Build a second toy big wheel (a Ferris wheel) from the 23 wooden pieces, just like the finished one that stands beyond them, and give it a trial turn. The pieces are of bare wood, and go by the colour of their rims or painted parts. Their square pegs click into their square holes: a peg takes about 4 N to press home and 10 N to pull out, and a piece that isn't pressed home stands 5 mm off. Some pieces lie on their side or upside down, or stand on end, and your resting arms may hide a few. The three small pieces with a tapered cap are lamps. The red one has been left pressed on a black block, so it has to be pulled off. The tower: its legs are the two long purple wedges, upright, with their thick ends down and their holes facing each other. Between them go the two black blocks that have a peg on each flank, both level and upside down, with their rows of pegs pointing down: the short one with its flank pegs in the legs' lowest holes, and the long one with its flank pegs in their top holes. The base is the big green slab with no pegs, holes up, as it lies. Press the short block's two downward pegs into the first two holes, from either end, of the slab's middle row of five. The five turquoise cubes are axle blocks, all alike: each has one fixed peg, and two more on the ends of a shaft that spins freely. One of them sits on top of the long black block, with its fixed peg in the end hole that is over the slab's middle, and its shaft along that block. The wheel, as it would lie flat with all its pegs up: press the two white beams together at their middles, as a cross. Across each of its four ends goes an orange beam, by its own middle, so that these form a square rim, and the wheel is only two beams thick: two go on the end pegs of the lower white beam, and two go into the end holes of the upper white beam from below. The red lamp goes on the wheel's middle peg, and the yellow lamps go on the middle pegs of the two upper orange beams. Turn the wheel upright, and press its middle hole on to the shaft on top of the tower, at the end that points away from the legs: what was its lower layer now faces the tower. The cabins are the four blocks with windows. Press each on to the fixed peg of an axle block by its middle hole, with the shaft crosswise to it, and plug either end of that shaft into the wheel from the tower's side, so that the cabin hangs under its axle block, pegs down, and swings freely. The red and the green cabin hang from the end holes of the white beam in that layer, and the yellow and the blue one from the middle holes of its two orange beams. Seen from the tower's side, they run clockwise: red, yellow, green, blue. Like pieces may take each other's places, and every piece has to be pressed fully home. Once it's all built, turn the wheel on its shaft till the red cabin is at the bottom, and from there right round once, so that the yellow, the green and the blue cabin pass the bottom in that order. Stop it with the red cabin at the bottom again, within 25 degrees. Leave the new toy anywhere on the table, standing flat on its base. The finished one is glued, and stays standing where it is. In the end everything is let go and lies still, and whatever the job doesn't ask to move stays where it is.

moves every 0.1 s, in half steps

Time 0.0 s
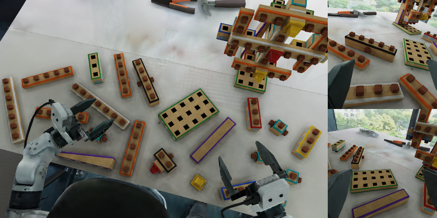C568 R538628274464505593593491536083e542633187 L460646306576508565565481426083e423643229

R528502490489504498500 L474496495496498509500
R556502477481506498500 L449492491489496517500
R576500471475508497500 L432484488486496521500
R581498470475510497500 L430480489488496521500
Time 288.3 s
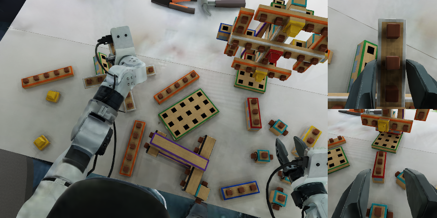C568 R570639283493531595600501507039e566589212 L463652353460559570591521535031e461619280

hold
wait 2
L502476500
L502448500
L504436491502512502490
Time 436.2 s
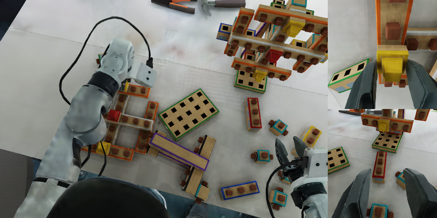C568 R570639284493531595600501507039e566589212 L469660329485599504478500403030e463608282

L487506497e502504500
L491506498e508502498
L493506497e510502498
L493506497e512504497
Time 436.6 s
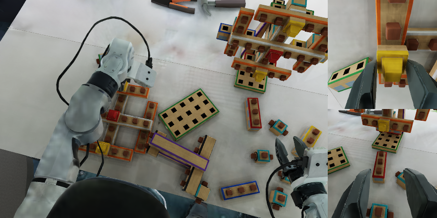C568 R570639284493531595600501507039e566589212 L468660329485599504478500402030e462608282

L496492499
L498476500500500500490
L500472502
L509474504
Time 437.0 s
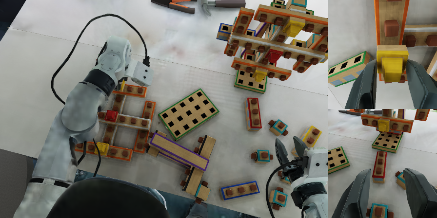C568 R570639284493531595600501507039e566589212 L466658329483599502479499402030e460607283

L511482504509502502490
L511488502515502505490
L512492497525504513490
L513496495531504520490
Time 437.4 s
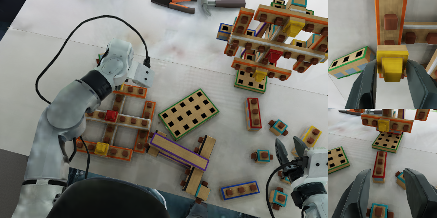C568 R570639284493531595600501507039e566589212 L466656329479598508480504402030e455605283

L511496495535504521490
L507494496537502520490
L506498499533500517490e504492501
L504502501530500514490e512494499
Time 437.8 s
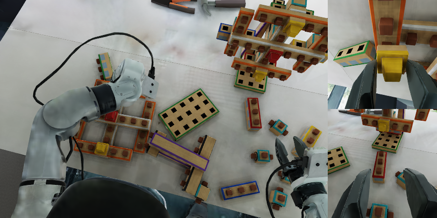C568 R570639284493531595600501507039e566589212 L466658327465590528477520405030e452605283

L504500501518500506490
L509496502509502502490
L511496502
L509496502
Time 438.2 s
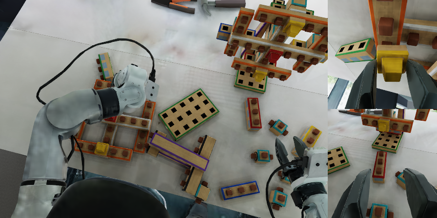C568 R570639284493531595600501507039e566589212 L466658327462587532476524406030e453605284

L509496502
L509496502
L509496502
L507496503
L506496501
L504498501
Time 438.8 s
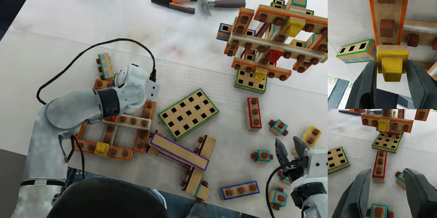C568 R570639284493531595600501507039e566589212 L467658327463587532476524406030e454605284

L502498502
hold
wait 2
L500500502493498495490
L500500502485498489490
